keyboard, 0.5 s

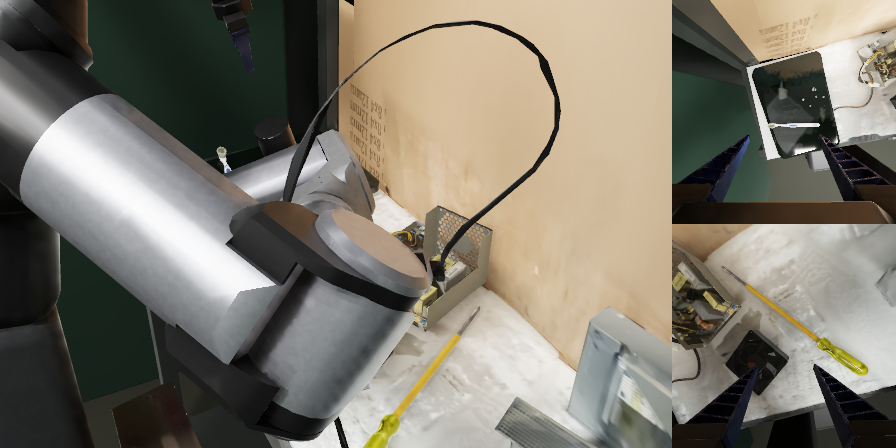R 29 647 656, 31 93 19, 11 17 -98, 79. L -145 472 1144, 25 97 7, 28 0 -96, 102. Camera 716, 0 57 82, 100 0 0

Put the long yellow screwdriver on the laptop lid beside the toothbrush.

R> d7 f5 s31 i2 q18 l9 x15
